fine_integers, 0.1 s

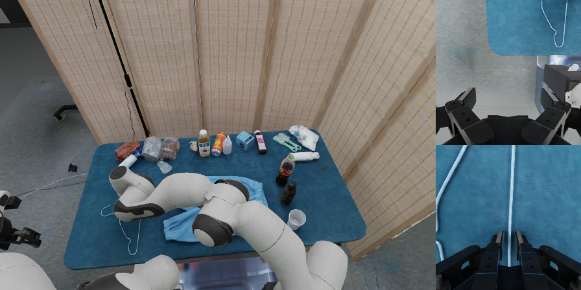R 409 386 21, -1 -1 -100, 2 -100 1, 16. L 150 608 371, 0 0 -100, 2 -100 0, 85. Camera -107 28 1098, 65 -3 -76, -6 -100 -1
40950,38620,2087,31358,320,-224,1629,15030,60833,37111,-31395,-321,34,8498

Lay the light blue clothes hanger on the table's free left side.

41051,39394,2333,31377,317,-96,3549,15019,60843,37156,-31395,-325,36,8500
